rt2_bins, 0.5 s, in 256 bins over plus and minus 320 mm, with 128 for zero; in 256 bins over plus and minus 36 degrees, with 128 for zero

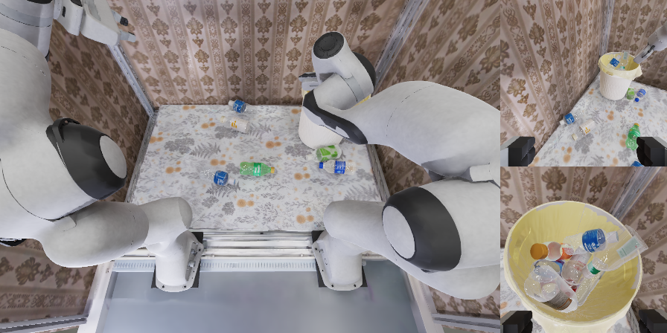R 452 -275 393, 41 -38 -83, -29 -92 27, 77. L 478 354 600, 34 -66 -66, -89 -46 1, 77. Camera -169 6 952, 49 2 -87, 0 -100 -3

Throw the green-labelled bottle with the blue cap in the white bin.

0 116 143 109 100 198 205 0 128 128 128 128 128 128 1
